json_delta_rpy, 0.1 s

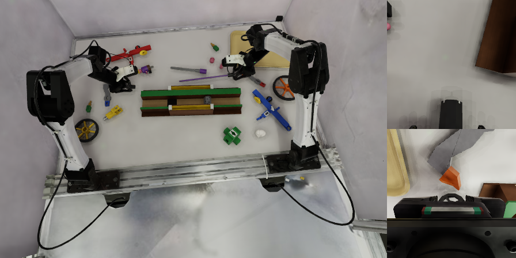R 432 -236 36, 0 44 -90, -100 3 1, 45. L 421 266 32, 10 -50 -86, -98 -21 1, 45. Camera -145 5 885, 36 -2 -93, -9 -100 -2

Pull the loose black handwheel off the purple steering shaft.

{"right": {"grip": 0.00}, "left": {"grip": 0.37}}
